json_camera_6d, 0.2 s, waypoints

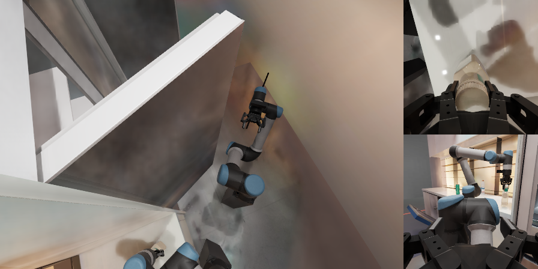R 294 -29 1152, -31 88 -37, -95 -28 12, 83. L -234 574 932, 0 39 92, -97 21 -9, 38. Camera 1546, 0 -38 -92
{"right": {"position": [0.294, -0.029, 1.152], "rotation": [-0.007, -0.386, -0.923, -0.952, -0.280, 0.124], "gripper": 0.083}, "left": {"position": [-0.234, 0.574, 0.932], "rotation": [0.227, 0.898, -0.378, -0.974, 0.209, -0.088], "gripper": 0.038}}

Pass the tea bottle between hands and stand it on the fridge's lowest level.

{"right": {"position": [0.294, -0.029, 1.152], "rotation": [-0.007, -0.387, -0.922, -0.952, -0.279, 0.125], "gripper": 0.083}, "left": {"position": [-0.209, 0.566, 0.880], "rotation": [0.226, 0.899, -0.374, -0.974, 0.208, -0.091], "gripper": 0.000}}
